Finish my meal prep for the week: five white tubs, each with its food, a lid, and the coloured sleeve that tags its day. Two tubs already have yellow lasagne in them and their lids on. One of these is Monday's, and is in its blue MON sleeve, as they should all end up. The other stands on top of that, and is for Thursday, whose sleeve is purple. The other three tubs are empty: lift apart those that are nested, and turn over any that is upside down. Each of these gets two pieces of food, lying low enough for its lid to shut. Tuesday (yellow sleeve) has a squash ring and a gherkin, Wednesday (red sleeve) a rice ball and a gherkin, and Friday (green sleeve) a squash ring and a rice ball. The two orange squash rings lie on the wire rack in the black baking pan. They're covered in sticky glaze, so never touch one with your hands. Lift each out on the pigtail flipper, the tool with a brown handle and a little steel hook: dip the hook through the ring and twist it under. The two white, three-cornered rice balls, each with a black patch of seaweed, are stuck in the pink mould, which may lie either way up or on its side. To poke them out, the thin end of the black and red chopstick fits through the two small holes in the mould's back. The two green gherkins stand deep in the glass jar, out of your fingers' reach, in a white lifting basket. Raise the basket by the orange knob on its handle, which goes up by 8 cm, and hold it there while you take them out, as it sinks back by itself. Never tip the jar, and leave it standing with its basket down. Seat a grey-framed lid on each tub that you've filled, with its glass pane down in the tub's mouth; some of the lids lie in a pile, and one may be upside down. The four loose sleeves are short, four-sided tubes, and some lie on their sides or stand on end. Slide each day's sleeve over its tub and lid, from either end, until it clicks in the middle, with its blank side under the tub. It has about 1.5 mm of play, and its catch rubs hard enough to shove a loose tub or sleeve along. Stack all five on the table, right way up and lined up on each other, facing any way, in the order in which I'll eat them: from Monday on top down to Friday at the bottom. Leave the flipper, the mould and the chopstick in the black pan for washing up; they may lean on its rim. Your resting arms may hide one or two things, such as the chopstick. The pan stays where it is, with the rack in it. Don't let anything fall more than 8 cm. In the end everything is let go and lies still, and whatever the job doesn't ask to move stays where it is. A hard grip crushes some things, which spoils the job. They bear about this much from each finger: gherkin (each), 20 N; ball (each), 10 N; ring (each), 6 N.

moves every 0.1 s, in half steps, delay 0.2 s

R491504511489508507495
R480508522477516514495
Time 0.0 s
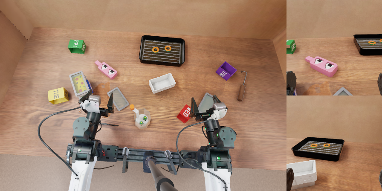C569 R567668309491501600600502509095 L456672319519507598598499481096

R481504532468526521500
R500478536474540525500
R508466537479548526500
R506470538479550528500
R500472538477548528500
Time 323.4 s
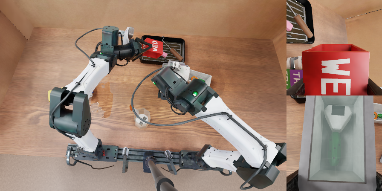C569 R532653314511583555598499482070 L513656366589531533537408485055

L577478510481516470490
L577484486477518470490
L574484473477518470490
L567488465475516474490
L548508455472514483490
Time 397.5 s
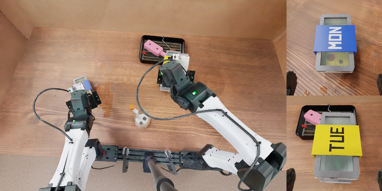C569 R534654334511562578599499487091 L430692323470565570592501538094

hold
L493528509
L488550517
L487568511492502499500
L494570505488506499500
L499552508492508499500
L503540510494508499500
L505538508492508497500
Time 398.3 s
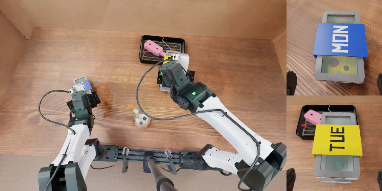C569 R534654334511562578599499487091 L426700327467562571591500541094

L505532506494508499500
L505528508496508498500
L505526506494506499500
L505528506494506499500
L503524508496506498500
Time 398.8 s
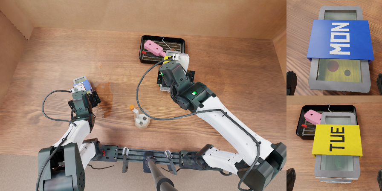C569 R534654334511562578599499487091 L426705329468563571591501540094

L504522504496506498500
L506518499494506497500
L506512499494506499500
L506508501496506498500
L506508501496506498500
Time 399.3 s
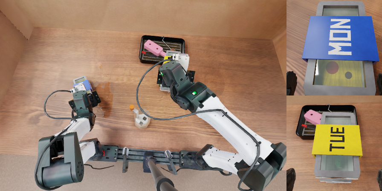C569 R534654334511562578599499487091 L425707329468563571591501541094

L506508499496506498500
L506506501496506498500
L504504502
hold
L500496504
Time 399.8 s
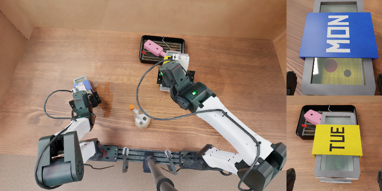C569 R534654334511562578599499487091 L426709329470565570592501538094

L500496504
L498494504
L499494506
L499494506
L498494504
L498494504
L498494504502498500460
L498496504502498500460
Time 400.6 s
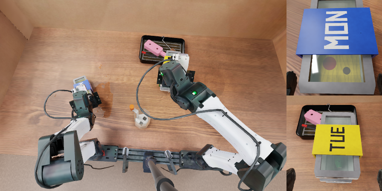C569 R534654334511562578599499487091 L426709329471565570593501538094

L498496502502498500460
L500498502502498500460
L500498502502498500460
L500498502502498500460
R520490482
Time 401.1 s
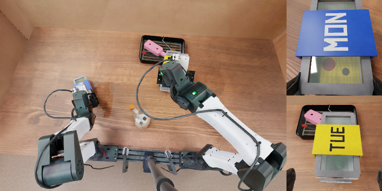C569 R534654334511562578599499487091 L426709329471565570593501537070

R542480462
R544476461
R556498460 L496488502
R571532463498500496500 L496478504
R579550462495498492500 L495470509
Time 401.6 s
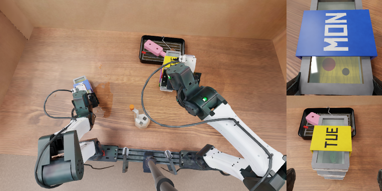C569 R539647328508559580599503488091 L426709329471565570593500538070

R575544462497496494500 L503444508504502502490
R571540463497494494500 L509416511506504501490
R571544463495494494500 L514392517512506503490
R546538475495492494500 L513404527519506504490
R542538476495492494500 L517402526519506504490
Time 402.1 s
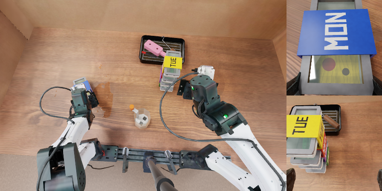C569 R556652320510559580599501487091 L427703327473571565593502537070

R550544473493492495500 L526406516510508503490
R563548466494492497500 L530394515510510503490
R540538476496490496500 L520404522516506502490
R536540474494488497500 L520402520518504502490
R543544472494488497500 L525404512512506503490
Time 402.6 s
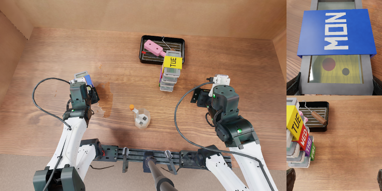C569 R568655313511557582599500486091 L432688330477569569595501531070

R557548464494488497500 L531394509512508503490
R532540475494486499500 L520406516516504502490
R524542476494482499500 L520402514518504502490
R533546471494482501500 L523404506512504501490
R549548463494484501500 L531394507512506501490
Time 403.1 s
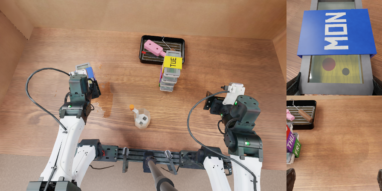C569 R580658308512556582599499486091 L438676331480569570596502526070

R522538478496480500500 L521408510514504501490
R491528495498476502500 L521412510514504501490
R478524502498478502500 L522416504508504501490
R486526499496486504500 L531404505508508501490
R492528499496494504500 L521418508510504501490
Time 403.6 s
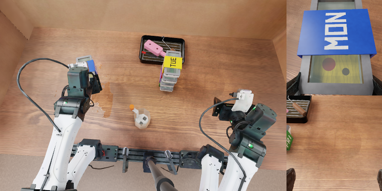C569 R587661303510556582599497490091 L443662331484569571598501521070

R496528498495496507500 L523418508510504501490
R498520498 L526420503506504501490
R500508500 L535406505508506501490
R500508500 L523420506512504499490
R500506500 L533430505512502499490
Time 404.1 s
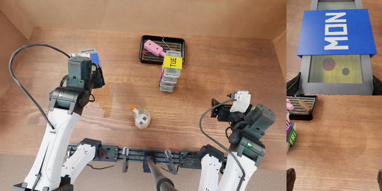C569 R586663303506557582600498494091 L450648332488569572599502515070

R502506500 L546440501508504501490
R502504500 L565436504506506501490
L539446504508500499490
L541456504510498499490
L550466501510498499490
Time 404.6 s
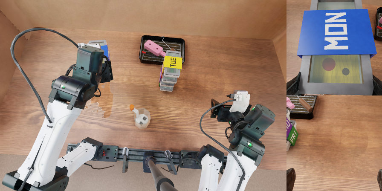C569 R586664303506558581600499494091 L462638333494568573600501507070

L571470503508502499490
L544474502508498499490
L543476504508498499490
L551474503510498499490
L569474505510502499490
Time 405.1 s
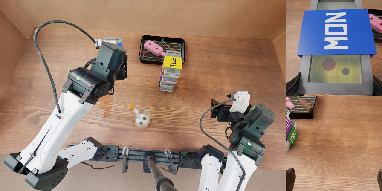C569 R586664303506558581600499494091 L474637334497568573600501503070

L544480502508498501490
L543480504508498501490
L551474503508498501490
L569472505510502499490
L547478503508500499490
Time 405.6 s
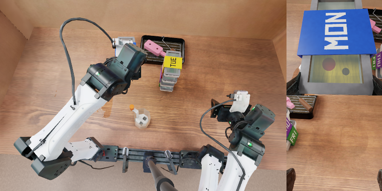C569 R586664303506558581600499494091 L489636334501568574600501498070

L545482504508498499490
L551478507510500499490
L569478507510502499490
L547482505508500501490
L547486505508500499490
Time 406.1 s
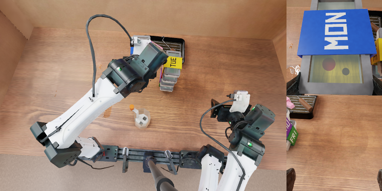C569 R586664303506558581600499494091 L504637335505568573600500493070

L553486505510500499490
L569486505510504499490
L549486505510502501490
L549490507510502499490
L555488509510502499490
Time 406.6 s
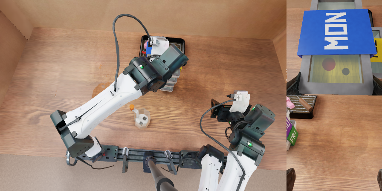C569 R586664303506558581600499494091 L518640335508568573599501487070

L569490507512504497490
L573498505510504499490
L567502505508504499490
L547498505510500499490
L529498505510498499490
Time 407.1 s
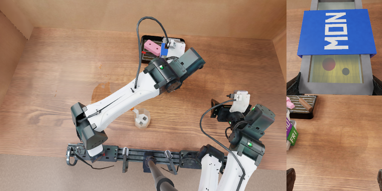C569 R586664303506558581600499494091 L532644336512568572598501482070

L510500503510498499490
L501506506510496499490
L492518503508496501490
L484526498507496505490
L483512496506496503490
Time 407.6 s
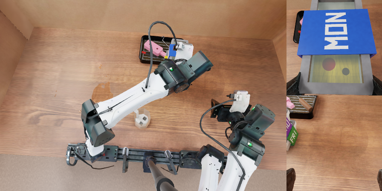C569 R586664303506558581600499494091 L538649337515567573598499481070

L480496496508496501490
L480488498508496501490
L478494496506496501490
L477492494506498501490
L477498494504498502490
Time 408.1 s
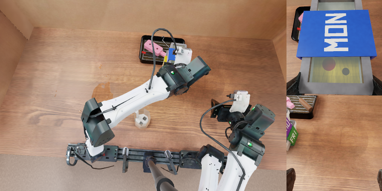C569 R586664303506558581600499494091 L538653338514566574598500482070

L479504494
L479502494504498504490
L479502494503498506490
L479502494503498506490
L479500494503498506490
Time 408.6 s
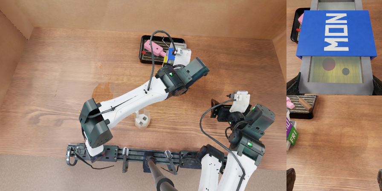C569 R586664303506558581600499494091 L538654338515565575598498482070

L479502494501498506490
L479502494501498506490
L483500494501498506490
L485500495
L492500497
L496500498
